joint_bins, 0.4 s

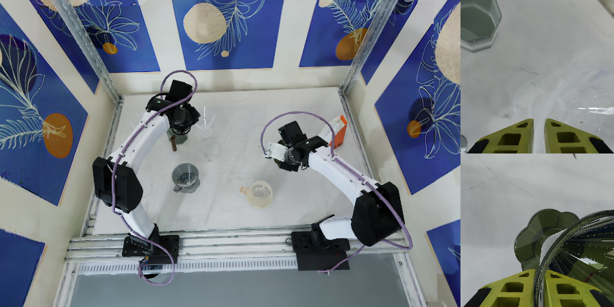R joints 25 76 54 -46 7 -49, 281 -202 128, 39 6 -92, 88 -32 35, 5. L joints -21 98 92 -52 -3 -55, 411 151 220, 51 -14 -85, 46 -79 41, 6. Camera -187 -2 971, 51 1 -86, -2 -100 -3

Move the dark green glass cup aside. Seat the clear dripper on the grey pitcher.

128 127 127 128 128 128 0 137 155 170 95 89 57 0
